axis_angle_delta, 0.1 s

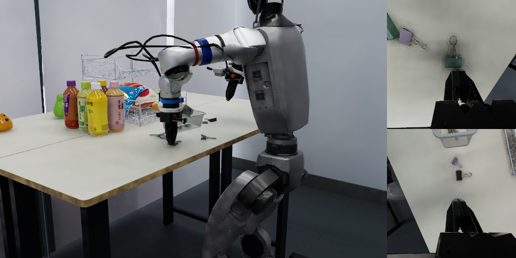R 250 -207 82, 11 34 -93, 94 -34 -1, 0. L 206 183 13, -2 2 -100, -100 -4 2, 0. Camera -522 1077 351, 57 -78 -25, -81 -59 0

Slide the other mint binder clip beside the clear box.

right position: 0.0 -0.6 0.0; rotation: -0.47 -0.01 -0.88 1.1
left position: 0.3 -0.7 0.3; rotation: -0.62 -0.56 -0.55 1.7
